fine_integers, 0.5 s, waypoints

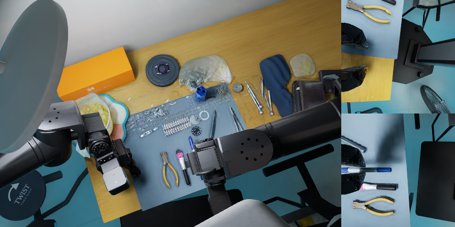R 287 -59 52, 13 1 -99, -9 100 0, 10. L 263 150 58, -43 -12 -89, -26 97 -1, 31. Camera 194 39 960, 26 -5 -96, -19 -98 0
28713,-5855,5163,-1326,30109,121,955,26251,14980,5772,3464,-26538,922,3149

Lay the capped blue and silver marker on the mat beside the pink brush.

28197,-5029,3331,-1355,30114,130,0,26239,14965,5784,3452,-26519,909,3182
